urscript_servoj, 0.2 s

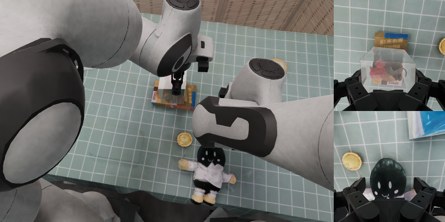R joints 9 -11 20 -166 25 146 -35, 261 -94 82, -19 9 -98, -6 -100 -8, 85. L joints -17 6 -7 -142 1 148 14, 434 58 110, 0 0 -100, -99 -11 0, 78. Camera 28 23 827, 38 6 -92, 16 -99 0
servoj([0.1486, -0.1915, 0.3557, -2.9024, 0.4356, 2.5461, -0.6163]) # right
rq_move(0) # right
servoj([-0.3017, 0.0980, -0.1176, -2.4825, 0.0240, 2.5760, 0.2440]) # left
rq_move(22) # left

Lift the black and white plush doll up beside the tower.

servoj([0.1626, -0.0361, 0.3746, -2.9017, 0.4576, 2.6961, -0.5923]) # right
servoj([-0.3017, 0.0979, -0.1179, -2.4825, 0.0242, 2.5749, 0.2440]) # left
rq_move(142) # left
